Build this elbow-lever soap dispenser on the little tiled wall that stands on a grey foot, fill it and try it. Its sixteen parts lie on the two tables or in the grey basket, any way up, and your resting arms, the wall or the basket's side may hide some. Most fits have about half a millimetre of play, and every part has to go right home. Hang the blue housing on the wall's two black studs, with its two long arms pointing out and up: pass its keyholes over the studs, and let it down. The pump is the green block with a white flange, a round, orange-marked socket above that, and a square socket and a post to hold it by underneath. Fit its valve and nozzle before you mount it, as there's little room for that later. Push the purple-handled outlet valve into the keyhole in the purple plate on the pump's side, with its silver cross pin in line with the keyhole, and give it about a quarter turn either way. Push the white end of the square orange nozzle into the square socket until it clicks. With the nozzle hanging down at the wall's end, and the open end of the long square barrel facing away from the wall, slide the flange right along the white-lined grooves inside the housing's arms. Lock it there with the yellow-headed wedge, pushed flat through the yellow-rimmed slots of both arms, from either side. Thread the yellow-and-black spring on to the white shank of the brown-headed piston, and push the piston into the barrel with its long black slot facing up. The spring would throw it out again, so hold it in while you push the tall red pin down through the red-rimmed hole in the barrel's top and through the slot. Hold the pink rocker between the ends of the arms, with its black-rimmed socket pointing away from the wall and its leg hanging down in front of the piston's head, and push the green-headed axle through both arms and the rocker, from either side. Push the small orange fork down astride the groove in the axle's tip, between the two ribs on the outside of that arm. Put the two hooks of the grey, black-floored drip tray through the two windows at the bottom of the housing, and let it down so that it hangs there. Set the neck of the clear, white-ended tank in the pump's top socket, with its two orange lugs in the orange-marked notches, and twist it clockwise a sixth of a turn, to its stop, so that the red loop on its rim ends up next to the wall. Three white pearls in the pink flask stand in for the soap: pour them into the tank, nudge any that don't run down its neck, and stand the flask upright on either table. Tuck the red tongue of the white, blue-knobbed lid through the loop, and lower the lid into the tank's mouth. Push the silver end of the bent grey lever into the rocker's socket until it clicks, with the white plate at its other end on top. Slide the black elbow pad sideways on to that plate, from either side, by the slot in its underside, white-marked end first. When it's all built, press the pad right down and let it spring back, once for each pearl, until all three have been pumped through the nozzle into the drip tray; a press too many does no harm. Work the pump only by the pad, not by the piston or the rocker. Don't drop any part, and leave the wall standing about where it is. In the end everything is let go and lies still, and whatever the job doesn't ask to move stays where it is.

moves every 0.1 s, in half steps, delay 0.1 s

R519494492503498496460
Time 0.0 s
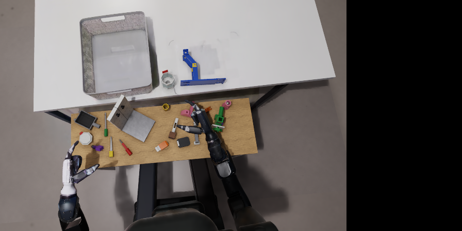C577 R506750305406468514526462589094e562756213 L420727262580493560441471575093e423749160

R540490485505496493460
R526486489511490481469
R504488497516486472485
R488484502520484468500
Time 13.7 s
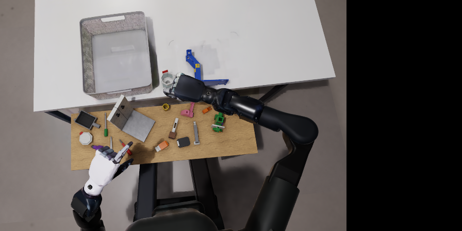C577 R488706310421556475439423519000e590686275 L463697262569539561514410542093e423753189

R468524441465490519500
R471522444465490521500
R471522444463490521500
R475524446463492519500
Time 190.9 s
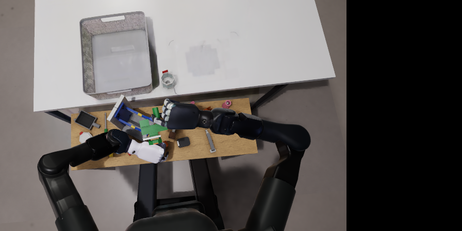C577 R483688289422562499441425469017e591698271 L486764271553574540568491427037e404701250

L490530513510510513500e524488519
L490528513510510513500
L496522512507506511500
L501512506503504504500
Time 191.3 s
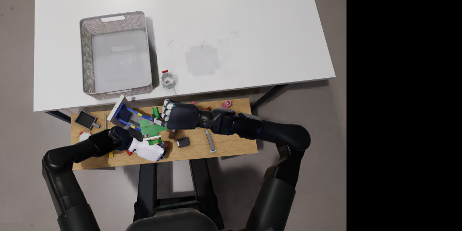C577 R483688289422562499441425469017e591698271 L484769273550576541564500423037e407699252

L503512504
L506516503
L508518503
L508518499
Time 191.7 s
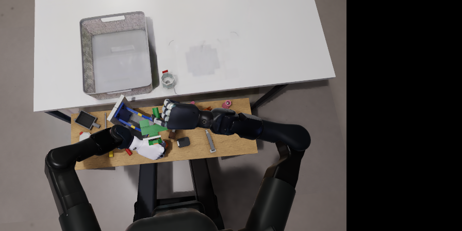C577 R483688289422562499441425469017e591698271 L484771275549576542563502422037e409700253

L508518499
L508516499
L506510499
L504506497
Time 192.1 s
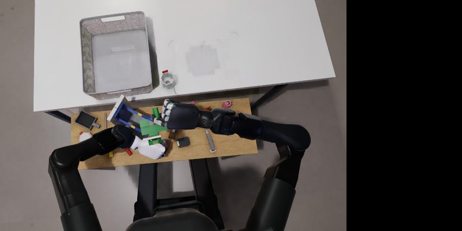C577 R483688289422562499441425469017e591698271 L485773275549576542563502422037e410702253

L503504496
L503504496
L502504498
L502504498
L502504498
hold
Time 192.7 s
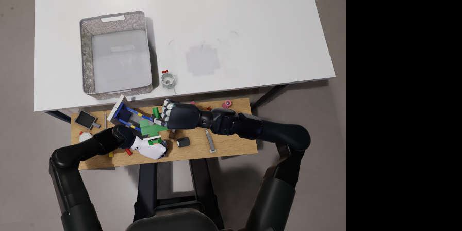C577 R483688289422562499441425469017e591698271 L485774275549576542563502422037e411702254

hold
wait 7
L506510503
L509520505
L510522503
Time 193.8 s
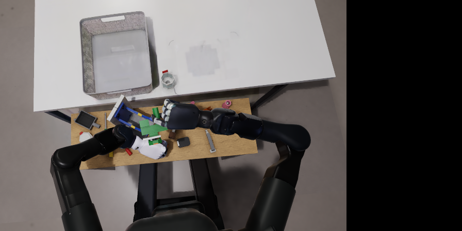C577 R483688289422562499441425469017e591698271 L486775276549576542563502422037e412704254

L508518501
L506514501
L506512503
L506512503
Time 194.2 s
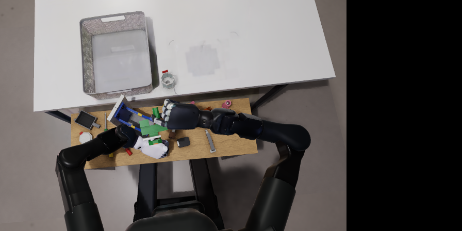C577 R483688289422562499441425469017e591698271 L487778276549576541563502422037e414706254

L506514503
L506514503
L504508501
hold
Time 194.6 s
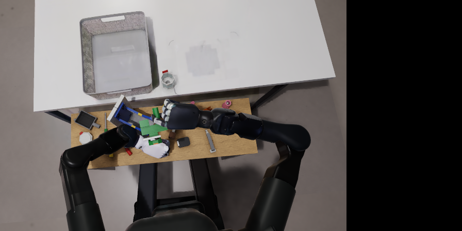C577 R483688289422562499441425469017e591698271 L488780277550576541563502422037e416708254

hold
hold
L500500500502500502460
L500500502502500502460
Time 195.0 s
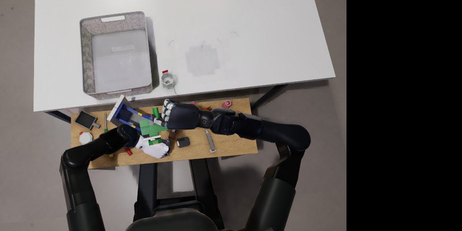C577 R483688289422562499441425469017e591698271 L488781276549576542563502422026e416708254

L500500502500500500479
L500500502500500500479
L500500502500500500479
L500474502
L500450502
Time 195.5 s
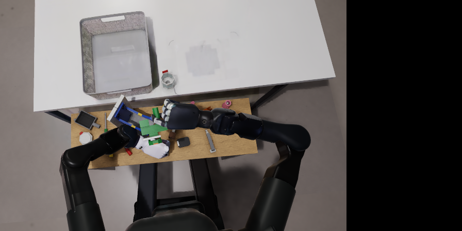C577 R483688289422562499441425469017e591698271 L488780276549577541562502422026e415707254

L518424484497494490490
L537412469493488479490
L544408445486488472490
L540410441484486470490
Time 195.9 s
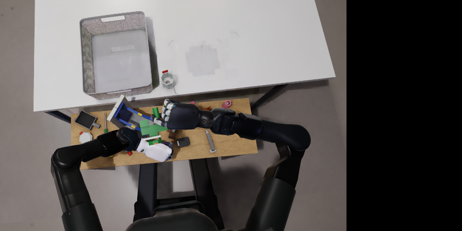C577 R483688289422562499441425469017e591698271 L494767271555573540565493425026e411703253

L538406445484486470490
L537402449486486470490
L541396465488486470490
L543394478490486470490
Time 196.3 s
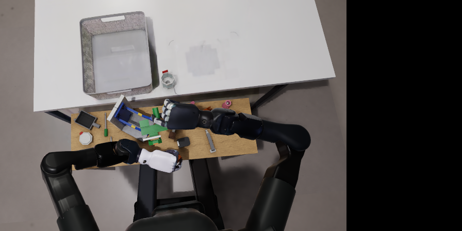C577 R483688289422562499441425469017e591698271 L503746259566565538569469434026e404702250

L543390492492486471490
L543388498492486471490
L538386505494486471490e504510499
L535384507494486471490e508514499
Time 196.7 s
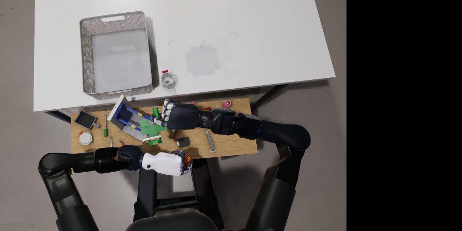C577 R483688289422562499441425469017e591698271 L511725259573554542568453444026e404703249

L529380508492486469490
L521380507490488468490
L509380511490488468490
L502378514492486469490e511522495
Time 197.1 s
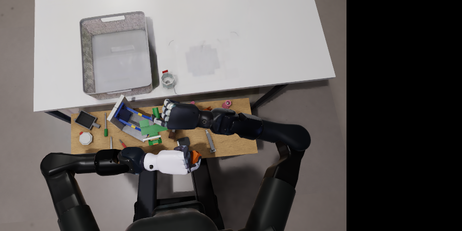C577 R483688289422562499441425469017e591698271 L515702261579541546561435454026e405705249

L488380516492486469490e506532489
L476382515488486466490
L459394519486484466490
L449398521487484464490e499536480
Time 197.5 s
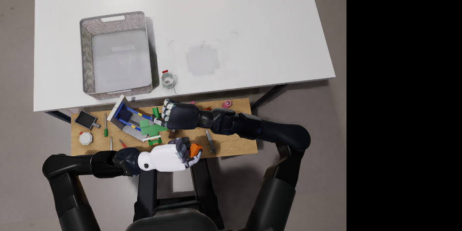C577 R483688289422562499441425469017e591698271 L511679265581527551549420465026e406708248

L434416525484484466490e494550467
L422430526482484465490
L422452526484484470490
L426468526487484476490e494552457
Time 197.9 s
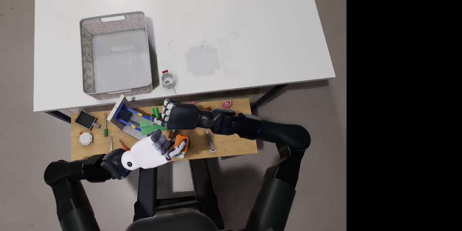C577 R483688289422562499441425469017e591698271 L498665270580515557532408479026e405715243

L437478522489486480490e506558458
L436490524487488478490
L433496529485488476490
L435498532487488478490e510550459
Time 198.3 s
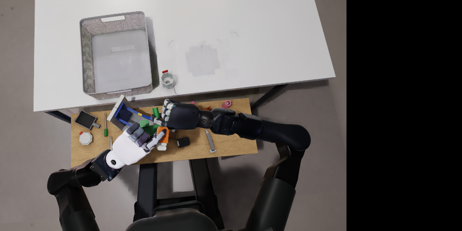C577 R483688289422562499441425469017e591698271 L488662273578509562521403488026e405722237

L438506542489486480490e519552462
L443512549489488480490
L444516555489488480490
L465510534493492489490e518526484
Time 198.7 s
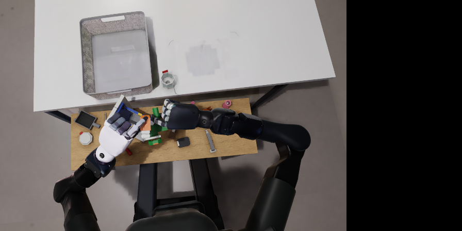C577 R483688289422562499441425469017e591698271 L475663283572503569508400497026e407730230

L483518538497494496490e527524494
L489526553500492498490
L483534568500488498490
L488522543498492500490
